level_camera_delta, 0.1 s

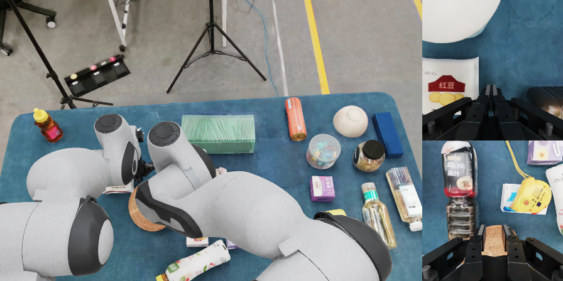R -113 1028 409, 1 100 0, 12 0 -99, 24. L -260 1138 501, 4 100 -1, 100 -4 8, 2. Camera 1178, -2 87 49, 100 2 0

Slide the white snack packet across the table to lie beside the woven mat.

R500500500500500500501 L477512512502493499498
